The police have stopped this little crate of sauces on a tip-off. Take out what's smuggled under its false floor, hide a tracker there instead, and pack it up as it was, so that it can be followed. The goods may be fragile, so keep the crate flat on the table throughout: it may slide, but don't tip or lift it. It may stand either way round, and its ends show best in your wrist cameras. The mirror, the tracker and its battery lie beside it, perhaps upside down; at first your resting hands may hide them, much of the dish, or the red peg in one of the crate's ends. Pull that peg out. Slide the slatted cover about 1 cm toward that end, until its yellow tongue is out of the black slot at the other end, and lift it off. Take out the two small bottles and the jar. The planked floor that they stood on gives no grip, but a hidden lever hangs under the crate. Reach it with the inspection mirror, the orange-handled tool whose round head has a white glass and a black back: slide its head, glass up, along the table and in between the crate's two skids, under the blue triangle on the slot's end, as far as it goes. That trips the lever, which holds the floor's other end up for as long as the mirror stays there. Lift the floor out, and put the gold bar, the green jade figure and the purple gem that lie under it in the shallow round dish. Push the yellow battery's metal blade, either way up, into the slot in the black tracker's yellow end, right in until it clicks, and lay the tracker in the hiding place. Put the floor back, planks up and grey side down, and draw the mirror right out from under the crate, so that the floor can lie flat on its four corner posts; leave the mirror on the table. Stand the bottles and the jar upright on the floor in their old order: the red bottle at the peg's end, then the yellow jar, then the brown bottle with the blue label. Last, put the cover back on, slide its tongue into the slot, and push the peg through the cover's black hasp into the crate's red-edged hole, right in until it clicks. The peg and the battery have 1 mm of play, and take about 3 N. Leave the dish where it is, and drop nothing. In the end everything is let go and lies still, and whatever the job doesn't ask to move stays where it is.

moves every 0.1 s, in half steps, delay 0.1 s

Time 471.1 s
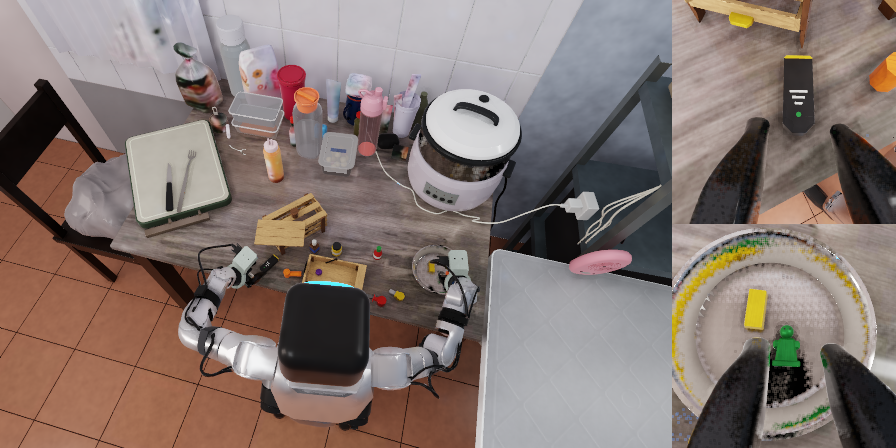C560 R586784374502575566600498499031e564749307 L445791380548569554574501433038e422734316

R503502495
R502502496
hold
hold
R471494494499488497500
R441486487496476495500
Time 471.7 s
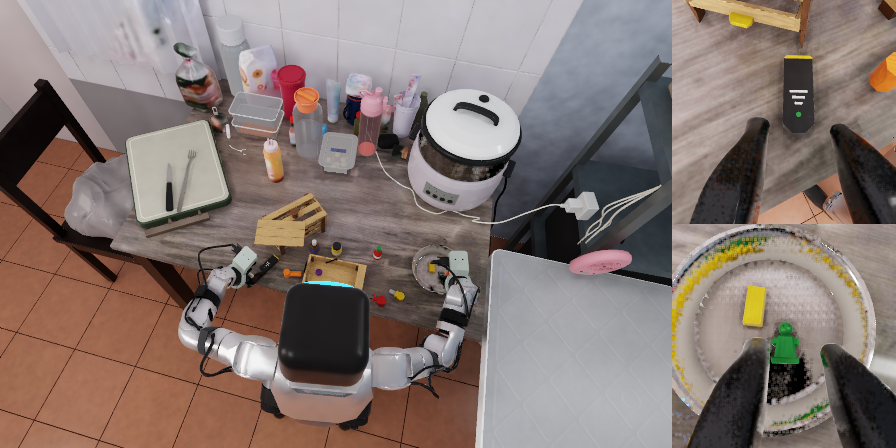C560 R586784373502576565600498499031e565749307 L445791380548569554574501433038e422734316

R430482488496470495500
R424482489496470495500
R421484488495468497500
R425486488495470497500
R426486486495470497500
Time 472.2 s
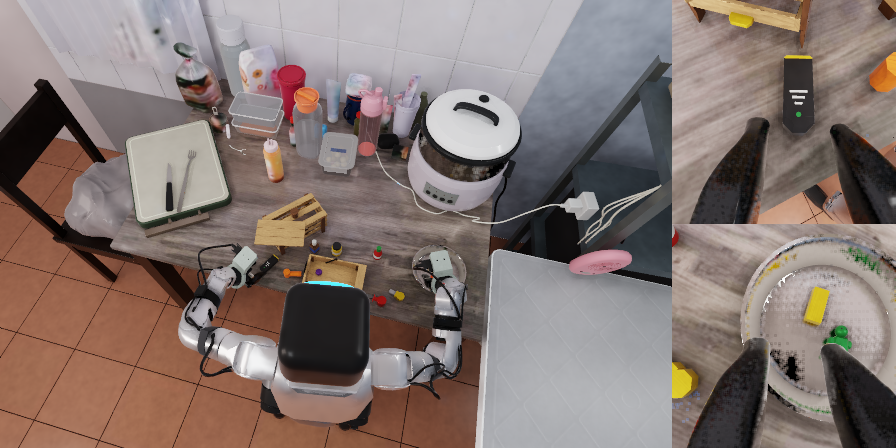C560 R572781371491578562598495521031e565749303 L445791380548569554574501433038e422734316

R421488483493470496500
R427488484493472496500
R425488483493472496500
R422486484493470496500
R429488485495472497500
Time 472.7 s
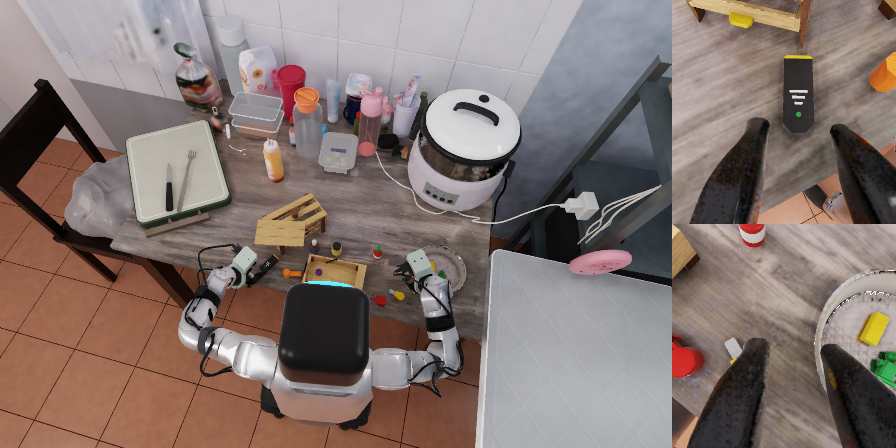C560 R555777367480580556591494542031e566748304 L445791380548569554574501433038e422734316

R427494489493470496500
R422498493493468496500
R430500495493472496500
R428508499492472498500
R422512502492470498500
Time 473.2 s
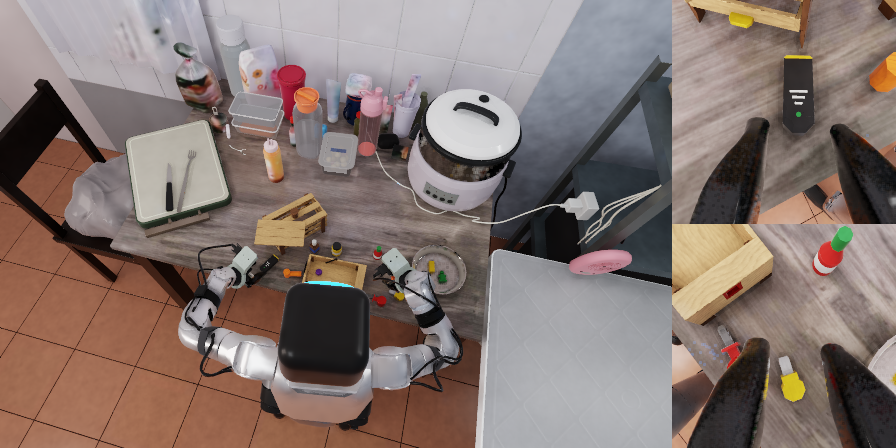C560 R540775366471583547578492562031e565746310 L445791380548569554574501433038e422734316

R427512505492472498500
R432520509490474497500
R429522515490472497500
R431522516492472498500
R430524517493472496500
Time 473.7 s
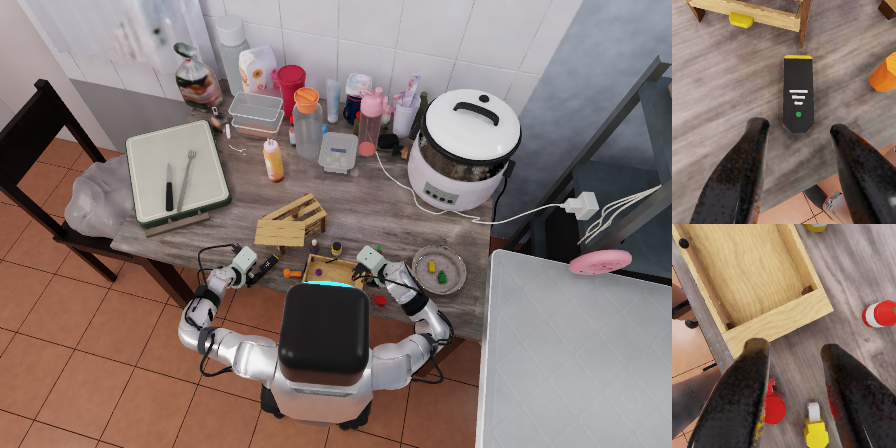C560 R524776368463586536562495578031e559744319 L445791380548569554574501433038e422734316

R426524520493470496500
R430522522495472497500
R436524523496474495500
R433522524496474495500e451478542
R435518525497474494500e449476541
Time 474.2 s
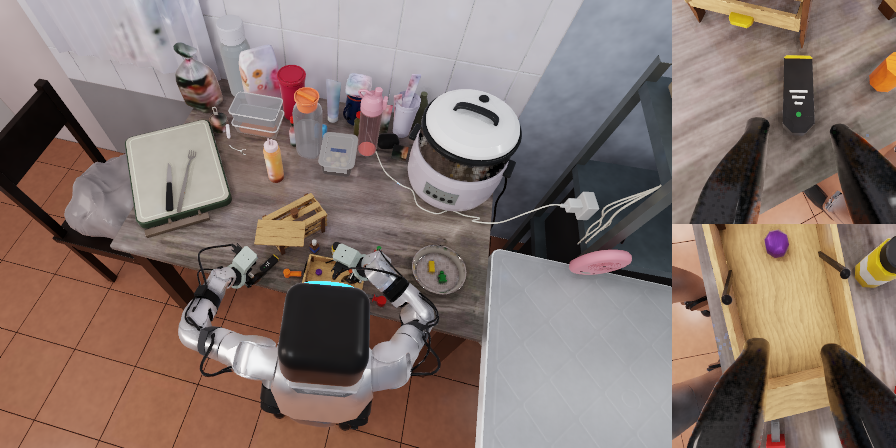C560 R508781371458588522543498590031e551742328 L445791380548569554574501433038e422734316

R459514514497482496500
R463514510496484498500
R467508512498486499500
R462504516500486500500
R470504514501490498500
